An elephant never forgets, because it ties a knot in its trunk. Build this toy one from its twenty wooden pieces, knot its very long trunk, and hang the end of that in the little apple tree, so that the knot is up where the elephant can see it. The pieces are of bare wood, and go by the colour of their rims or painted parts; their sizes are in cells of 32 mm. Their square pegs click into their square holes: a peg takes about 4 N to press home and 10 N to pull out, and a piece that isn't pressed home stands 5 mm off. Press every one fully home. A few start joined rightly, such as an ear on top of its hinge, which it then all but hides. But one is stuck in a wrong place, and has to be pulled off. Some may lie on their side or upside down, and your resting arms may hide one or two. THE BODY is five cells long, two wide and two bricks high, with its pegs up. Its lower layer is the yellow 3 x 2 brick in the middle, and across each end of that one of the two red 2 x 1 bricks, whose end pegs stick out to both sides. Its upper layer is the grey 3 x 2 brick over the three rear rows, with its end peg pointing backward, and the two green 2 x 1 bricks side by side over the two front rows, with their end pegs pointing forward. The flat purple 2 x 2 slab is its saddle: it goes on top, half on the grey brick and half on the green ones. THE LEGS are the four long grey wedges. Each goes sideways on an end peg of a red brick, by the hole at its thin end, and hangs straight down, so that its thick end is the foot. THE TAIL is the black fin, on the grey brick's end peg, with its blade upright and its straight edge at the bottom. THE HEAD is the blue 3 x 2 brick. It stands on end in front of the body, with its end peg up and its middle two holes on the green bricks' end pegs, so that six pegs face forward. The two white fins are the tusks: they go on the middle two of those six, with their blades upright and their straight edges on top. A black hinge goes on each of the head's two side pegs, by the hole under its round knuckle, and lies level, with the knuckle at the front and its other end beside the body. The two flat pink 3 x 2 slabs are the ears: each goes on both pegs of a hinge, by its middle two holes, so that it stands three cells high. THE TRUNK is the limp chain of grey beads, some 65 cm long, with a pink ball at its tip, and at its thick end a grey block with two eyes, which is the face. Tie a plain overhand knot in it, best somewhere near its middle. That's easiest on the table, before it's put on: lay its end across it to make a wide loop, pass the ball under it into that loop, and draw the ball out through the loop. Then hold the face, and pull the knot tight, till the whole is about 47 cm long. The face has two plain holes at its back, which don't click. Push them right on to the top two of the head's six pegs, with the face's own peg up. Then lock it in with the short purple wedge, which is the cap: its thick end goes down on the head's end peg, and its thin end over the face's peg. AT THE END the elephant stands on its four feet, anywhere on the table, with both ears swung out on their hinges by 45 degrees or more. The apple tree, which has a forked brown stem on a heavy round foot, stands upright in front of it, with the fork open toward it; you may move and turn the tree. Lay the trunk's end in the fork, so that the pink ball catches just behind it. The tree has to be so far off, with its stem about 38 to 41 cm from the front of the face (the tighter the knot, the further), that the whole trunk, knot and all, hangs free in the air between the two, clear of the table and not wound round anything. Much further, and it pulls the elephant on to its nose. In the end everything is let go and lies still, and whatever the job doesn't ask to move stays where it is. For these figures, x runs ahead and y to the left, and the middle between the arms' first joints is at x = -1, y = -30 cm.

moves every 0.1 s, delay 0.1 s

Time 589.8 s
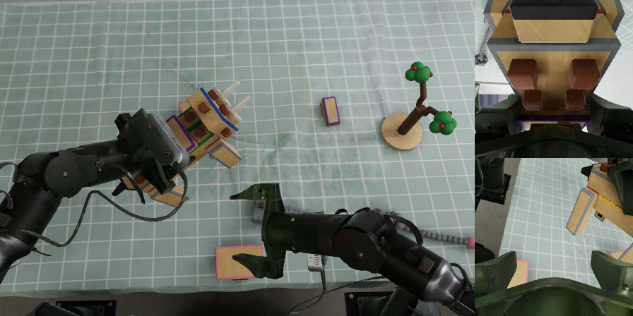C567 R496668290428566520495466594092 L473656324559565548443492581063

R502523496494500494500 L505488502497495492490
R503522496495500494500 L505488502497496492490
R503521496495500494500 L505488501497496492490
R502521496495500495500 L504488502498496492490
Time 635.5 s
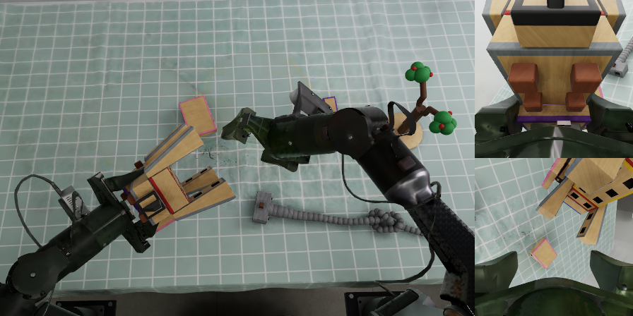C567 R499658325437574523426434514089 L462663308559537572549554432063

R490516527507495487500 L482495512515496516490
R489517528508495487500 L481494512516496516490
R488519529508494486500 L479492514517495517490
R488516527508495488500 L480491513516496516490
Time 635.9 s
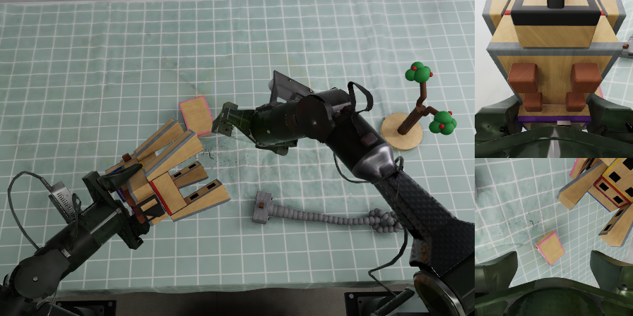C567 R495666334448582525416446505090 L458664309553538576541567438063

R488518528509494487500 L480490514517495516490
R486519529509494487500 L479489514518495517490
R487516526509494488500 L479488514517495516490
R485518526509494488500 L478487514518495518490
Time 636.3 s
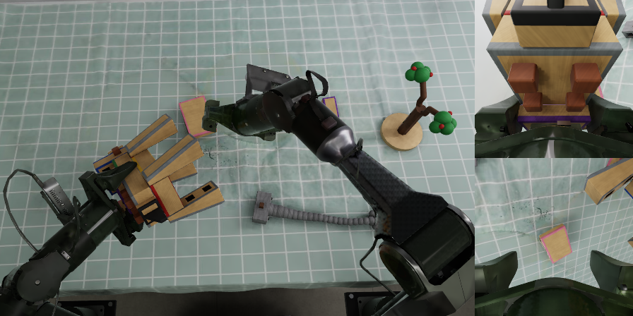C567 R491675342459587528409459494090 L455664311548537580531578445063

R484519527510493487500 L479487515518495519490
R484516525510494489500 L479487515517495517490
R483518525510493489500 L479485516517495518490
R481519525511493488500 L478485516518495519490
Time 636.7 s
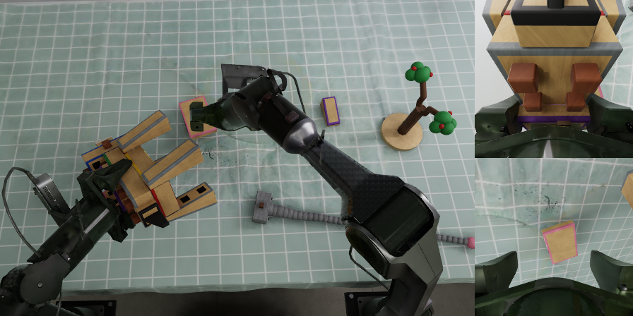C567 R485685351471590534405476483090 L451665313542536583517587453063

R483516522510494490500 L479485516517495518490
R481517522511493490500 L479485516518495520490
R479518523512492489500 L478484517519495522490
R482512519510494492500 L481484515517495519490
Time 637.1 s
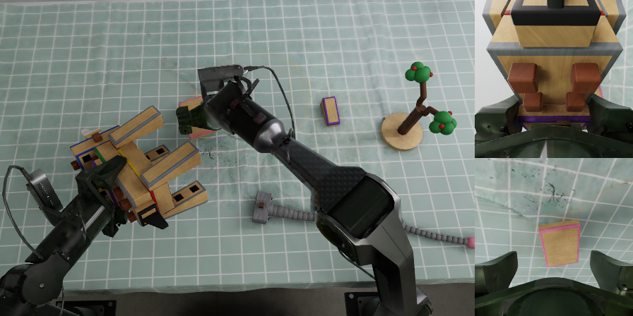C567 R479692356478589540404489473090 L448664314537535586505592460063

R486508514508495494500 L481483516518496521490
R488503511507496496500 L480482516518496523490
R492498509506497498500 L479480517520496526490
R495495506504499499500 L479479517521496527490
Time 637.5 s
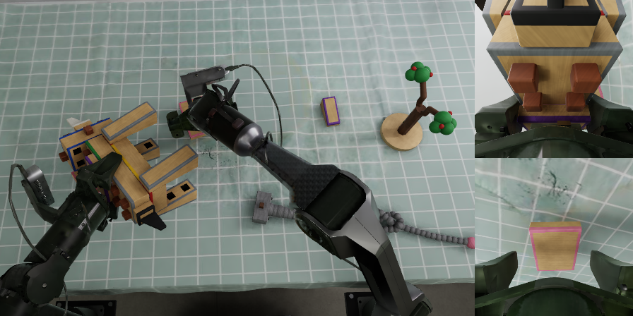C567 R475699360483588545406499466090 L444664316532534589488594469063

R497492504 L480477517521496527490
R497491503 L481476516521496528490
R499492503 L482475515522497528490
R499493502 L482474514522497528490
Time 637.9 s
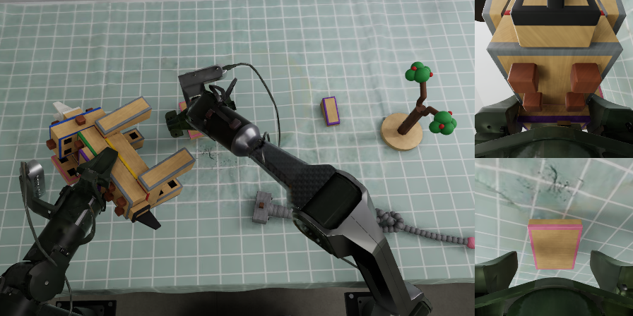C567 R474699361483587546406500466090 L440663319525530592464591481063

R499493502 L483474514521497527490
R500493502 L484473513521497527490
R500493502 L485472512521498528490
R500493502 L487472511521498529490
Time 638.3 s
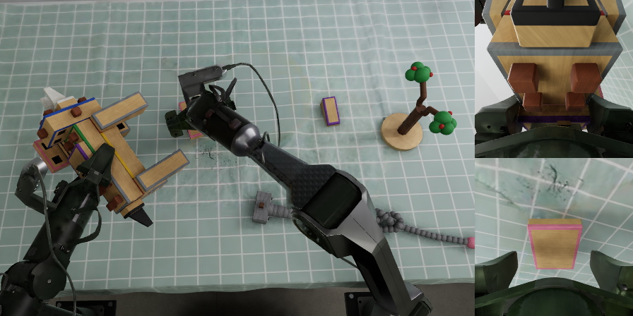C567 R474699361483587546406500466090 L437662321520525595443582491063

R500493502 L489470510522499529490
R500493502 L490469509522499529490
R499493501 L492469509522500528490
R499493501 L493468508522500528490
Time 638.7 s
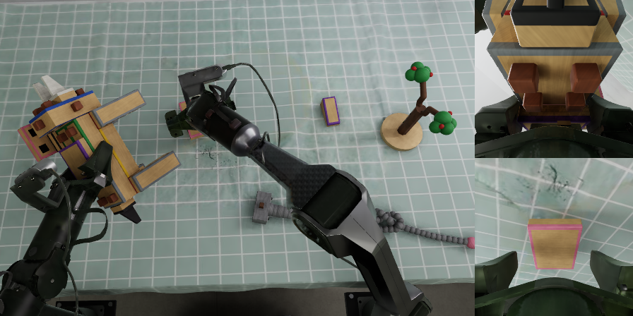C567 R474699361483587546406500466090 L435660323516520597424565500063

R500493501 L495468507522501528490
R500494501 L498467506523501528490
R500494501 L500466505523502528490
R500494501 L502466504523502528490
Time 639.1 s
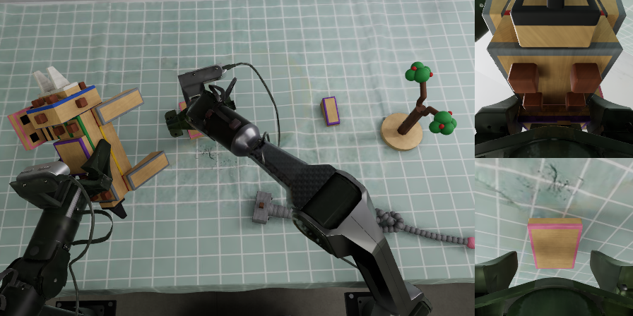C567 R474699361483587546406500466090 L433658324515514598410544507063

R500494501 L504466503523503528490
R500494501 L505466502523503528490
R500494501 L507467501523504526490
R500495501 L508467500523504525490
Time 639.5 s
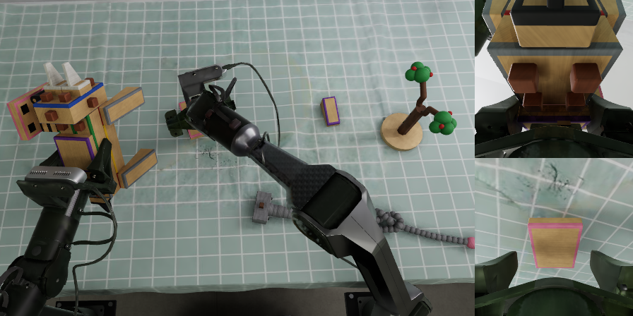C567 R474698361483587547406500466090 L434655325515508598403518514063

R500495500 L508469499521504521490
R500496500 L508470499519504517490
R500497500 L507472499516504511490
R500497500 L507474499514503507490
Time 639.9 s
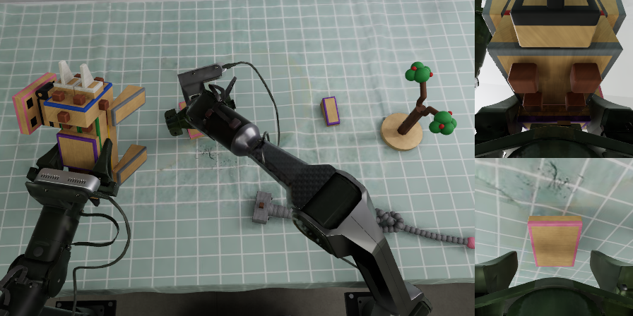C567 R474698361483587547406500466090 L434653325517503598402496518063

R500497500 L507475499513503504490
R500497500 L506475499513503503490
R500497499 L506475499513503503490
R501498499 L506475498513503503490
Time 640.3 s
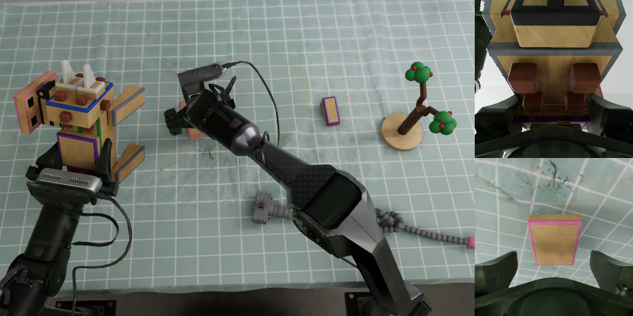C567 R474697361483587547406500466090 L434653325517503598402495518063

L507475498513503503490
L507475498512503503490
L506474498513503503490
L506474499513503503490
L506474499513503502490
L507474498513503503490
L507474498513503503490
L506474498512503503490
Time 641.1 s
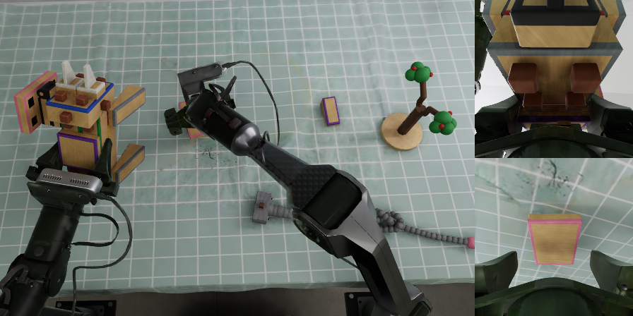C567 R474697361483586547406500466090 L434653325517502598402495518063

L506474498512503502490
L506475498512503502490
L506475498512503503490
R500506501 L506474498512503503490
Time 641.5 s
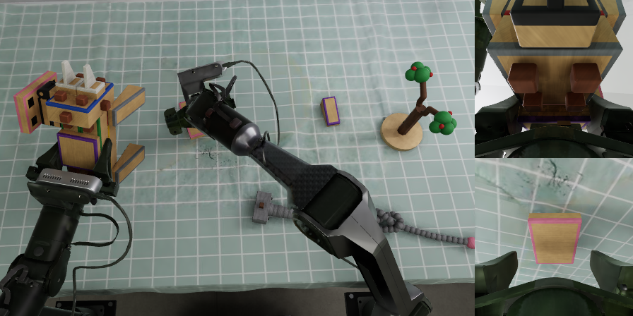C567 R474697361483586547406500466090 L434653325517502598402495518063

R499511502 L506475498512503503490
R498517504 L507475498512503502490
R496522506 L507474498512503502490
R496525506 L506474499513503503490
R496522505 L506475498512503503490
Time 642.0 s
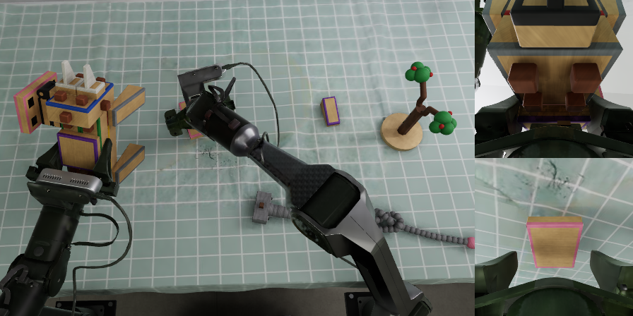C567 R474701362483586547406500466090 L434653325517502598402495518063

R497519505 L506474498512503503490
R497516505 L507474498513503503490
R498516505 L507474498513503503490
R498515505 L506474498513503503490
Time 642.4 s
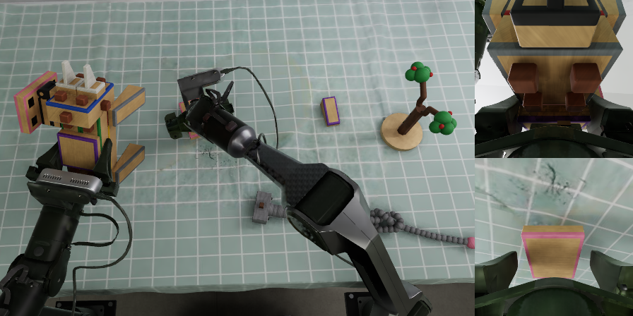C567 R473704362483587547406501466090 L434653325517502598402495518063

R499514505 L506474498512503502490
R499514505 L506474498512503502490
R499513505 L506475498512503503490
R500511504 L506474498513503503490
